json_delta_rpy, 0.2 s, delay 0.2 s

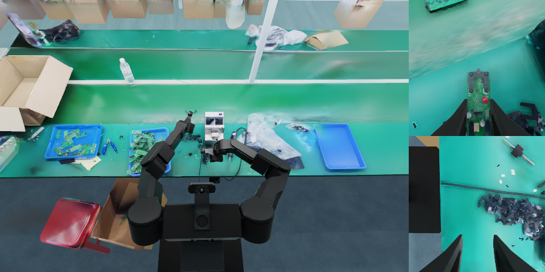R 406 -66 99, 0 34 -94, 100 1 0, 35. L 657 77 53, 47 -18 -86, -35 -94 0, 25. Camera -109 6 1281, 49 -2 -87, -1 -100 2

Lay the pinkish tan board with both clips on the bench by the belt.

{"right": {"grip": 0.36}, "left": {"position": {"x": -0.8, "y": 1.6, "z": -15.3}, "rotation": {"roll": 0.2, "pitch": 0.1, "yaw": 0.7}, "grip": 0.18}}
